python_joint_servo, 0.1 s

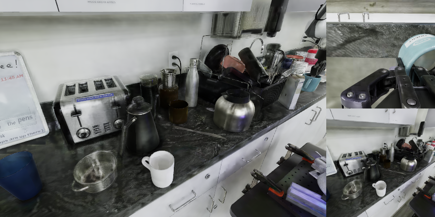R joints -23 21 -38 -112 19 130 -72, 335 -523 116, 4 -2 -100, 0 100 -2, 10. Camera 45 633 434, 75 -44 -49, -52 -85 -3
arm.servo_j([-0.403, 0.364, -0.656, -1.948, 0.333, 2.266, -1.256])
arm.gripper.move(0.010)

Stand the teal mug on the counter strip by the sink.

arm.servo_j([-0.426, 0.460, -0.640, -1.916, 0.343, 2.322, -1.263])
arm.gripper.move(0.000)
